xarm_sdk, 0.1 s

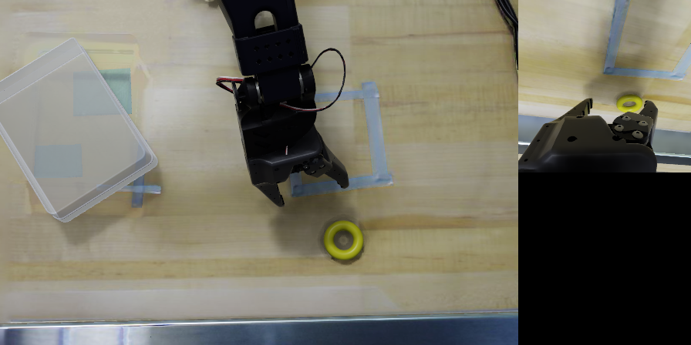R 249 71 45, 42 10 -90, -24 97 0, 55. Camera 351 46 702, -18 -2 -98, -2 100 -1
arm.set_servo_cartesian([249.5, 71.3, 44.7, -179.8, 25.9, -165.8])
arm.set_gripper_position(406)

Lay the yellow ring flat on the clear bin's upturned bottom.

arm.set_servo_cartesian([257.9, 82.3, 43.5, -179.8, 26.1, -164.4])
arm.set_gripper_position(401)
